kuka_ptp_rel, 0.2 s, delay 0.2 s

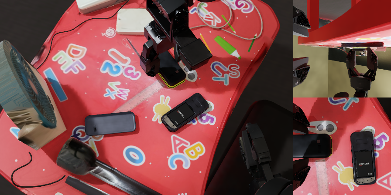R joints -31 -32 58 -86 50 -19 77, 343 -125 17, -8 3 -100, 46 89 -1, 51. L joints 20 7 -49 -49 86 -14 -63, 105 -76 15, 71 -71 -1, 0 0 100, 42. Camera 126 324 985, 20 -33 -92, -85 -52 0

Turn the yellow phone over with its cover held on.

R: PTP_REL {A1 1.55, A2 -0.33, A3 0.52, A4 -2.57, A5 2.98, A6 2.72, A7 0.04}
R: GRIP(45.8)
L: GRIP(41.3)
